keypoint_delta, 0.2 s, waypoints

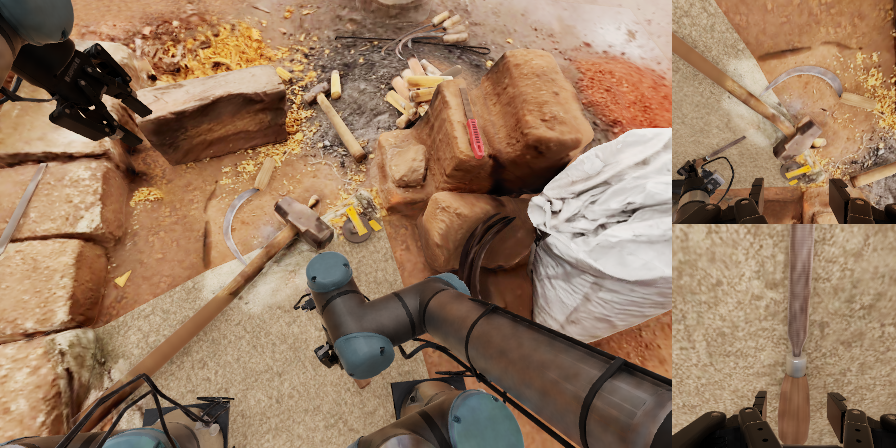R 90 780 64, 22 91 -35, 84 0 54, 54. L -282 396 365, 46 89 1, -2 0 100, 56. Camera 844, 6 89 46, 100 -7 0

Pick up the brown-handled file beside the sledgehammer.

R502507497500500500500500500 L500500500500499504500499495
